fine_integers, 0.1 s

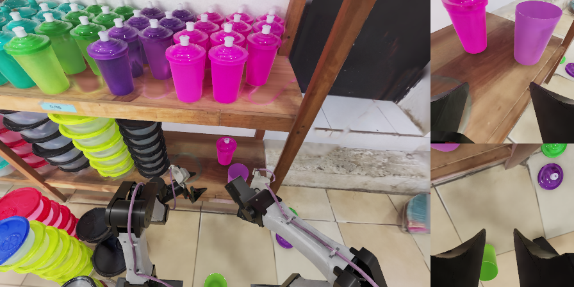R 246 -111 115, 49 -23 -84, -33 -94 6, 38. L 391 95 85, 59 -81 -1, -81 -59 1, 87. Camera -55 33 849, 66 0 -75, 4 -100 3
24630,-11142,11484,28390,-4519,8118,3826,39081,9545,8529,16721,-8405,16460,8680

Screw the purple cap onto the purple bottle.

20349,-15960,8422,29489,-4023,6995,4012,39466,3404,4779,15145,-9968,14578,8700
